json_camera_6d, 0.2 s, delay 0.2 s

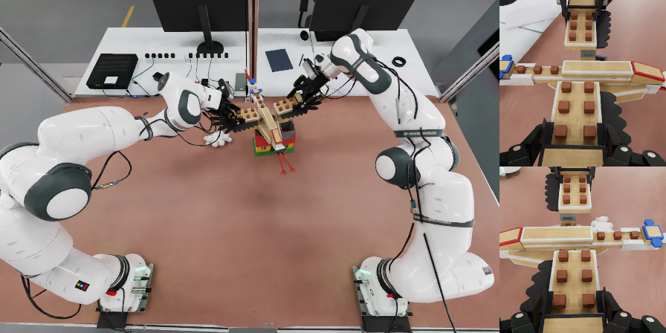R 197 -296 984, -64 51 58, -30 -85 42, 71. L -47 -225 943, 65 12 75, 33 84 -43, 71. Camera 1046, -1 -44 -90
{"right": {"position": [0.197, -0.296, 0.984], "rotation": [-0.712, -0.095, -0.696, -0.300, -0.855, 0.423], "gripper": 0.071}, "left": {"position": [-0.047, -0.225, 0.943], "rotation": [0.681, -0.526, -0.509, 0.332, 0.842, -0.426], "gripper": 0.071}}

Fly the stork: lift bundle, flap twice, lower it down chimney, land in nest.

{"right": {"position": [0.191, -0.293, 0.990], "rotation": [-0.687, -0.118, -0.717, -0.293, -0.858, 0.423], "gripper": 0.031}, "left": {"position": [-0.044, -0.226, 0.962], "rotation": [0.653, -0.508, -0.562, 0.304, 0.855, -0.419], "gripper": 0.031}}
